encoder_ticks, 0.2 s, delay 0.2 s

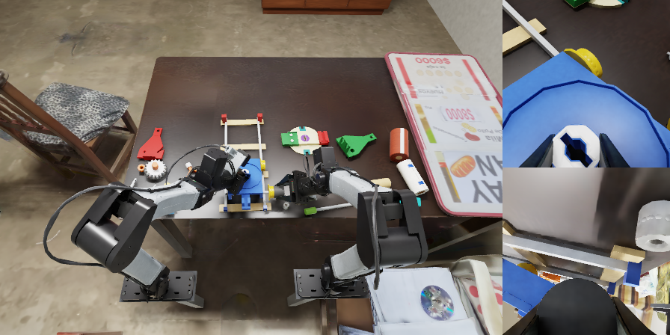R joints 4 88 41 -25 -45 92, 272 -114 64, 17 72 -68, -96 -3 -27, 40. L joints -31 92 40 14 13 0, 331 3 79, 52 -59 -62, -66 -74 14, 28. Camera -98 -2 843, 51 -2 -86, -2 -100 2
2093,3055,2515,1762,1541,3098,40,1691,3100,2498,2202,2197,2051,28

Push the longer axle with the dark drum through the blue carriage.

2138,3043,2501,1814,1557,3149,0,1691,3100,2498,2202,2197,2052,0
